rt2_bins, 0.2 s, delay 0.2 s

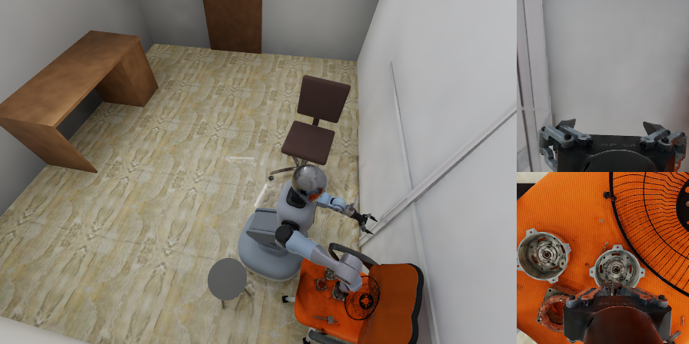R 402 -269 47, -1 -6 -100, 76 -65 4, 5. L 544 199 169, 96 -16 -23, -16 -99 1, 103. Camera 20 -667 1760, -21 52 -83, 93 37 0

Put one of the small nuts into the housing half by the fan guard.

0 128 127 124 128 128 128 255 128 128 128 128 128 128 0
